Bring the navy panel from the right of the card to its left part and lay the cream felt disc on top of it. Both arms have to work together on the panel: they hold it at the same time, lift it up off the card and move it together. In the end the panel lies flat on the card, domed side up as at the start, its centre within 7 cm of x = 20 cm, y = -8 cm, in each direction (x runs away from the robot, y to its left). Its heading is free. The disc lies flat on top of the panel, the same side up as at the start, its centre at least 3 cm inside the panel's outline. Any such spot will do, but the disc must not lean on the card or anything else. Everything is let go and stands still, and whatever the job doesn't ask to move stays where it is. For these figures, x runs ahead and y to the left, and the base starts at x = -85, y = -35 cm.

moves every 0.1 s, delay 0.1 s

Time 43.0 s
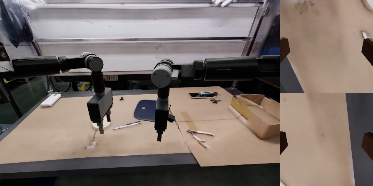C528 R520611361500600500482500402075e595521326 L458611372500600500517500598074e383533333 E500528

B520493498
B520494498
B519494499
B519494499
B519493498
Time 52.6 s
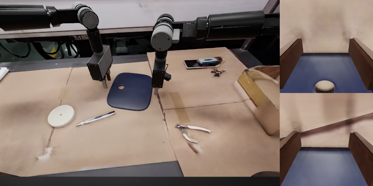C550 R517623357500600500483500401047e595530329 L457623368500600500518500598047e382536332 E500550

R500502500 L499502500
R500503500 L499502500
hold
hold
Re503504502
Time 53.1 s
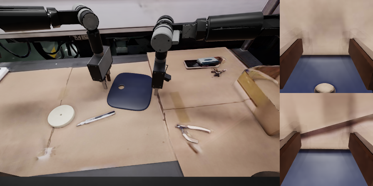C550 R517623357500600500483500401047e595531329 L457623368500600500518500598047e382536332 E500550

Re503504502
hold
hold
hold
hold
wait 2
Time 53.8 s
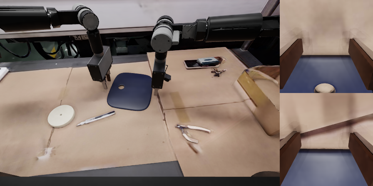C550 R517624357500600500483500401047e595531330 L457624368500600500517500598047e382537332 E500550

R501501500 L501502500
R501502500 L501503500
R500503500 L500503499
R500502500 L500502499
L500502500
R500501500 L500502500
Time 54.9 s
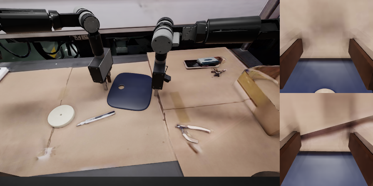C550 R518625357500600500483500401047e595533330 L457626368500600500517500598047e382538332 E500550

L500502500
L500502500
L500502500
L500502500
hold
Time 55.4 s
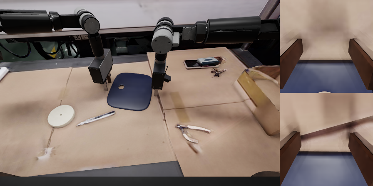C550 R518625357502600500483500401047e593534330 L457627368500600500517500599047e381538332 E500550

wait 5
L500502500
L500502500
L500502500
L500502500
L500502500
L500502500
L500502500
L500502500
L500502500
L500502500
L500502500
L500502500
L500502500
L500502500
L500502500
R499499500500500495500 L496500501
R498498500499500491500 L493497501
R496499500499499495500 L495498501
R497500500499499494500 L496499501
R500500499498500490500 L493499501
R498501499498500490500e471514496 L492500502
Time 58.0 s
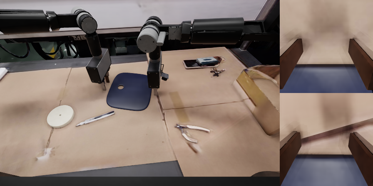C550 R518624358518598497483500401047e582536328 L454626368500600500517500599047e379538332 E500550

R497502500498499491500e473517496 L493500502
R497502498499499495500 L496500501
R498502499
R499503500
R499503499e502510503
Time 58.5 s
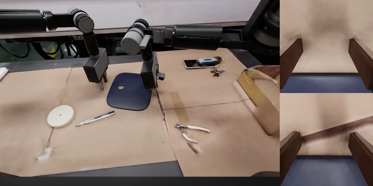C550 R517625358525597496484500401047e575540327 L452626369500600500517500599047e378538332 E500550

R499502500e502511504
R497502500500500503500
R496501500500500506500
R496501501500500506500
R500500500500500500500 B500500500
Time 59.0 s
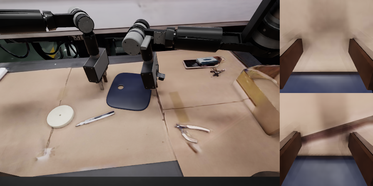C550 R515625358519598497483500401047e576542328 L452626369500600500517500598047e377538332 E500550

R500500500500500500500
R492503500500499505500
hold
hold
hold
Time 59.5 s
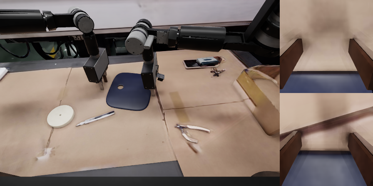C550 R515625358517599497484500401046e581542329 L452626369500600500517500599047e378538332 E500550

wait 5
R501498500501499505500 L504500497500498500500
R503496501502498509500 L507500494
R505496502502498509500 L507499494500497500500
R503498501501499500500 L501499498
R501499501499500492500 L495500501
R497500499499500491500 L493500501
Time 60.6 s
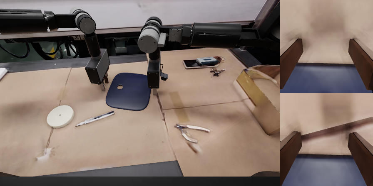C550 R517624358514599498486500401046e585541331 L453626367500600500514500599047e378537332 E500550

R498501499499500492500e475511495 L494500501
R498501499499499496500e486512498 L497500501
R498503499
R499503500
R499502499
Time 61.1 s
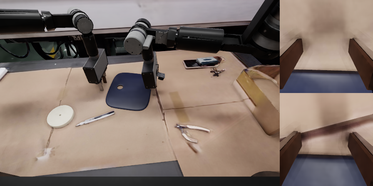C550 R516625358521598497486500401046e578544329 L452626367500600500514500599047e377537332 E500550

R499502499
R497501500501500502500
R496501501501500504500e508508504
R498501500e506510504
R498501500500501502500
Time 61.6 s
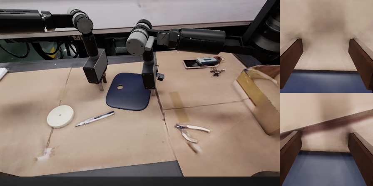C550 R515626358518598498486501401046e580546330 L452626367500600500513500599047e377537332 E500550

R496500500
R497500500500500502500
R497500500
R498500500500500502500
R498501500e503507502
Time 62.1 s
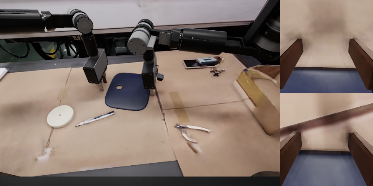C550 R513626358514599498486500401046e581547331 L452626367500600500514500599047e377537332 E500550

R498500501e501508502
R497500500500500502500
R497501500501500503500
R498501501501501503500
R498500500500500503500
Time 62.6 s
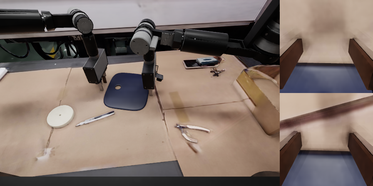C550 R512626359510600499486500401046e584549332 L452626367500600500514500599047e377537332 E500550

R498500500500500504500
R498501501501500506500
R498501501501500506500
R499500500501500505500
hold
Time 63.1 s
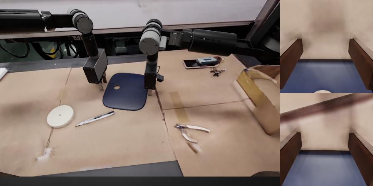C550 R511626359500600500487500401046e589550333 L452626367500600500514500599047e377537332 E500550

hold
hold
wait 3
R500500499 L499501499
R500501498 L499501498
R501501498 L499501498
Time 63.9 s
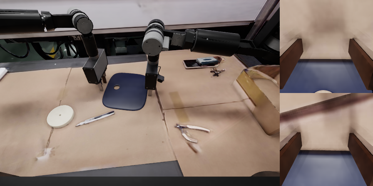C550 R511626358500600501486501401046e591550333 L451626367500600500514500599047e376537332 E500550

hold
L501501499
L502500499
L502500500
L502500500
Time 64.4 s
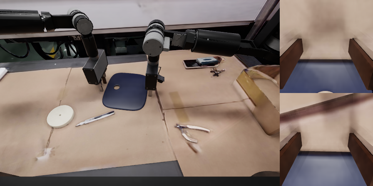C550 R511626358500600501486501401046e591550334 L452627367500600500514500599047e376537332 E500550

R499500500 L502500499
R498500500 L503500499
L502500500
R498500500 L501500500
R498500500 L502500499
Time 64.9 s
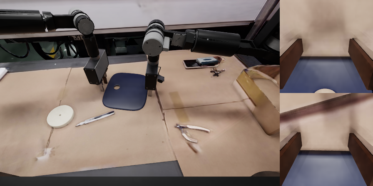C550 R511626358500600501486501401046e591550334 L453627366500600500514500599047e377537332 E500550

Re497506500 L501500500
Re498505500
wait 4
R499498500 L501499499
R499497500 L501497499
R499496500 L501496500
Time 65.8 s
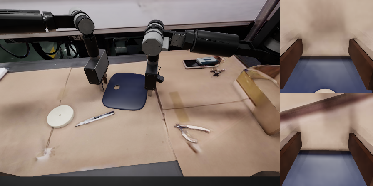C550 R510626358500600500486500401046e591551333 L452626366499600500514500599047e377537332 E500550

R499495500 L501495500
R499494500 L501494500
R499491500 L501492500
R499489500 L501490499
R499488500 L501489499
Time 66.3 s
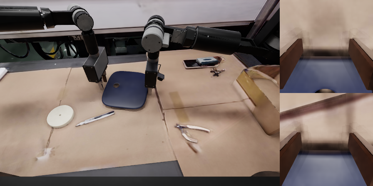C550 R510622358500600500486500401046e590548333 L452622366499600500514500599047e377535331 E500550

R499488500 L501488500
R499487500 L501487500
R499487500 L501487500
R499489500 L501489500
R500490500 L501490500
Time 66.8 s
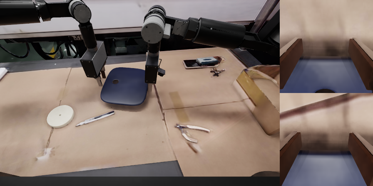C550 R510616358500600501486501401046e590545333 L452616366500600500514500599047e377532330 E500550

R500492500 L501492500
R499493500 L501494500
R499496500 L501497500
hold
hold
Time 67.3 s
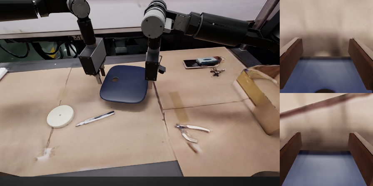C550 R510613358500600501486501401046e589544333 L452613367500600500514500599047e376531329 E500550

hold
B499505504
B498510509
B498515513
B497518516
B496520518
B496520519
B496520519
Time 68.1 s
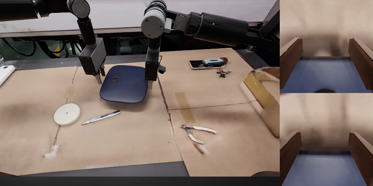C550 R510613358500600501486501401046e590544332 L452613367500600500514500599047e377531330 E500550

B495520519
B495520519
B495520519
B495520519
B495520519
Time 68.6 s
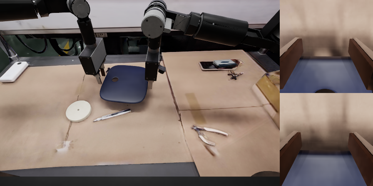C550 R510613358500600501486501401046e590544332 L452613367500600500514500599047e377531330 E500550

B495520520
B495520520
B495520520
B496520519
B496520519
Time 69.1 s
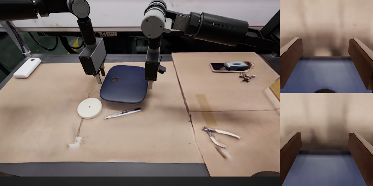C550 R510613358500600501486501401046e590544332 L452613367500600500514500599047e378531330 E500550

B496520519
B495520519
B495520519
B495520519
B495520519
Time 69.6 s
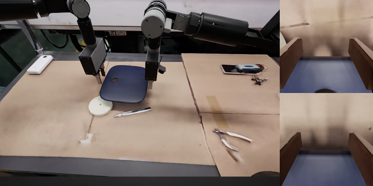C550 R510613358500600501486501401046e590544332 L452613367500600500514500599047e377531330 E500550

B495520520
B495520520
B495520520
B496520519
B496520519
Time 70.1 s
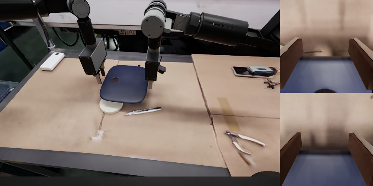C550 R510613358500600501486501401046e590544332 L452613367500600500514500599047e378531330 E500550

B496520519
B495520519
B495520519
B495520519
B495520519
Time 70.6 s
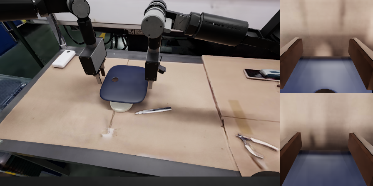C550 R510613358500600501486501401046e590544332 L452613367500600500514500599047e377531330 E500550

B496520519
B496520519
B496520520
B495520520
B495520519
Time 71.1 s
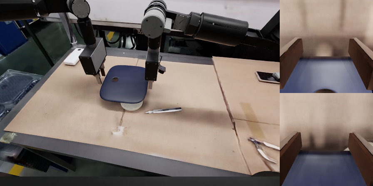C550 R510613358500600501486501401046e590543332 L452613367500600500514500599047e378531330 E500550

B495520519
B495520519
B496520519
B496520519
B496520520
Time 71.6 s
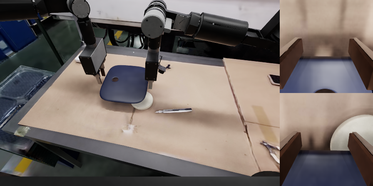C550 R510613358500600501486501401046e590543332 L452613367500600500514500599047e377531330 E500550

B496520520
B495521520
B495521519
B495521519
B496520519
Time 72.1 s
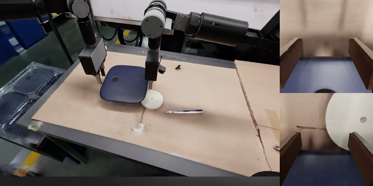C550 R510613358500600501486501401046e590543332 L452613367500600500514500599047e378531330 E500550

B496520519
B496520519
B496520519
B496520519
B496516515
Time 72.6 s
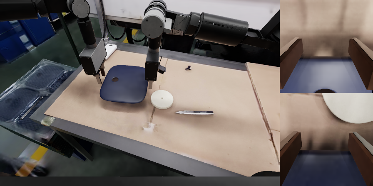C550 R510613358500600501486501401046e591543332 L452613367500600500514500599047e379531330 E500550

B497511510
B498506506
hold
hold
hold
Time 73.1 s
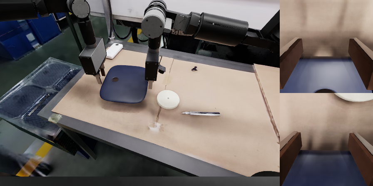C550 R510613358500600501486501401046e590544332 L452613367500600500514500599047e377531330 E500550

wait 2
R499505500 L501505499
R499509500 L501509499
R499507499 L501507499
R499507499 L501507499
R499508500 L501508499
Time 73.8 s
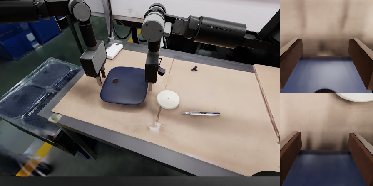C550 R510617358500600501486501401046e590546333 L452617366499600500514500599047e377532330 E500550

R499507500 L500508499
R499507499 L500507500
R500507499 L501507500
R500506500 L501506499
R499505500 L501505499
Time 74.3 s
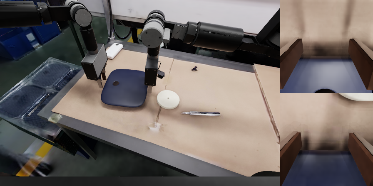C550 R510620358500600501486501401046e590547333 L452620366500600500514500599047e377534331 E500550

R499503500 L501504500
R500503500 L501504500
R500504500 L501504500
R499504500 L501504499
R499503500 L501503499
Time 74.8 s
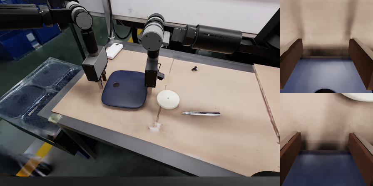C550 R510622358500600501486501401046e590549333 L452622366500600500514500599047e377535331 E500550

R499502500 L501503500
R499502500 L501503500
R500503500 L501503499
R500503500 L501503499
R499502500 L501502500
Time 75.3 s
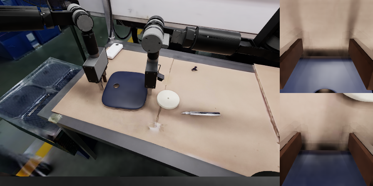C550 R510624358500600501486501401046e590550333 L452624366499600500514500599047e377536331 E500550

R499502500 L501502500
R499502500e498508501 L501502500
R499502500e498508501 L501503500
R499502499 L501503499
hold
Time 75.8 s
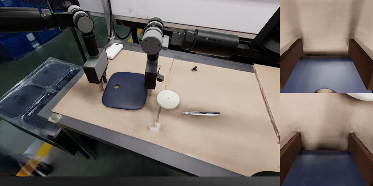C550 R510625358500600501486501401046e590552334 L452625366499600500514500599047e377537332 E500550

R500501500 L501501500
R499502500 L501502500
R499502500 L501502500
L501502500
hold
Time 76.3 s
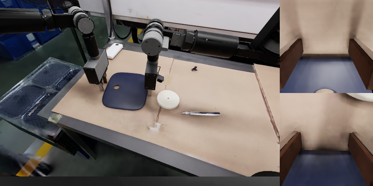C550 R510626358500600501486501401046e591552334 L452626366499600500514500599047e377537332 E500550

hold
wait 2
R501500500 L499500500
R502500500 L498500500
R504500499 L497499500
R506499499 L495499500
